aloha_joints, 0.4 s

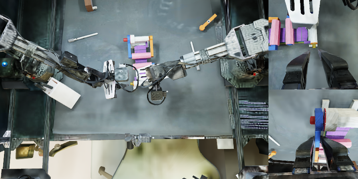R joints 11 20 4 -15 72 -76, -27 -54 70, 26 -6 -96, -7 99 -8, 12. L joints -21 -4 40 46 22 -62, -83 70 101, 4 -64 -76, -100 -6 0, 19. Camera -291 28 1039, 18 1 -98, -1 -100 -1
[-0.361, -0.071, 0.698, 0.797, 0.376, -1.086, 0.31, 0.197, 0.355, 0.069, -0.264, 1.250, -1.332, 0.18]

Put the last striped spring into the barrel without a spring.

[-0.365, -0.083, 0.710, 0.786, 0.376, -1.065, 0.30, 0.197, 0.355, 0.069, -0.264, 1.250, -1.332, 0.00]
